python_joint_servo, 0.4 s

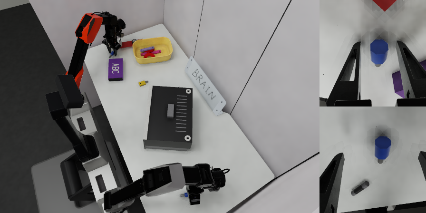R joints -19 125 -97 66 -1 5, 314 -446 47, -8 4 -100, -34 -94 -1, 79. L joints 31 132 -103 67 0 -2, 311 518 20, -8 -5 -100, 51 -86 0, 38. Camera 107 -571 1157, 23 45 -86, 90 -45 0
right.servo_j([-0.325, 2.184, -1.684, 1.156, -0.024, 0.081])
right.gripper.move(0.079)
left.servo_j([0.547, 2.307, -1.800, 1.167, 0.004, -0.043])
left.gripper.move(0.038)

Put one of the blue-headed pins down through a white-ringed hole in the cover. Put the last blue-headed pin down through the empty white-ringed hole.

right.servo_j([-0.327, 2.188, -1.671, 1.148, -0.026, 0.087])
right.gripper.move(0.080)
left.servo_j([0.548, 2.310, -1.793, 1.161, 0.004, -0.043])
